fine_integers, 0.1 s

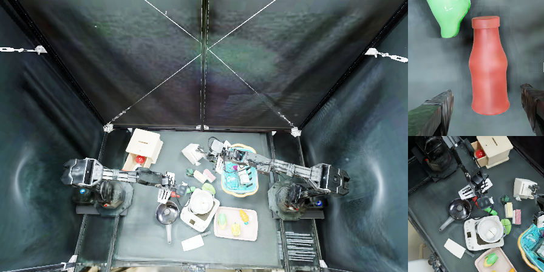R 147 -23 263, 25 76 -59, -95 32 1, 0. L 24 157 57, -4 -18 -98, -98 22 0, 44. Camera -223 -1 1229, 45 -1 -89, 2 -100 2
14708,-2345,26281,-13385,18675,6852,0,2436,15699,5731,18737,-23331,1699,4367

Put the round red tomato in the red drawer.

14709,-2347,26270,-13385,18686,6850,55,2138,15250,6080,18618,-23255,1866,4326
